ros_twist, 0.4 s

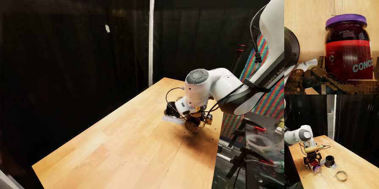R 434 100 25, -2 -45 -89, -100 0 3, 89. Camera 350 660 472, 56 -67 -49, -77 -64 -1

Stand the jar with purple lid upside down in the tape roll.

twist: {linear: {x: -0.001, y: 0.000, z: 0.002}, angular: {x: 0.00, y: 0.00, z: 0.00}}
gripper: {position: 0.089}
